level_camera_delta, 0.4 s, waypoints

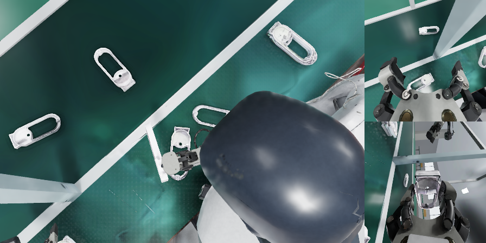R -51 1164 88, -95 -9 -30, 7 -100 6, 61. L -387 1110 -86, -31 57 76, 92 -2 39, 121. Camera 1370, 0 98 18, 100 0 0

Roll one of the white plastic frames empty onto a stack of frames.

R560511600496535469484
